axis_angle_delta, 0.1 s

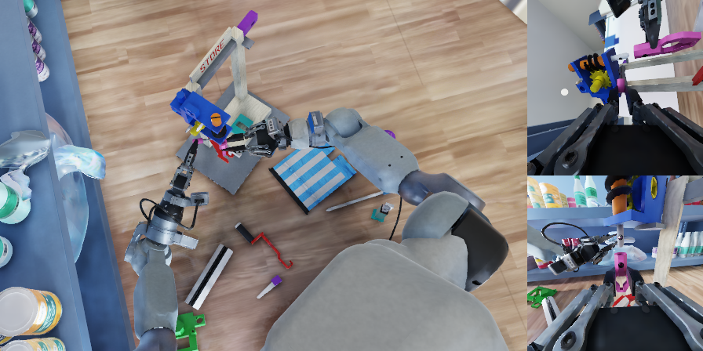R 472 -190 247, 60 80 0, 80 -60 0, 20. L 509 -135 298, 33 -88 34, 31 -24 -92, 12. Camera 116 44 1433, 19 -20 -96, -72 -69 0

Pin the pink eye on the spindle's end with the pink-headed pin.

right position: 0.1 0.0 0.4; rotation: -0.81 0.46 -0.36 1.1; gripper: 0.0
left position: 0.0 0.0 0.0; gripper: 0.0
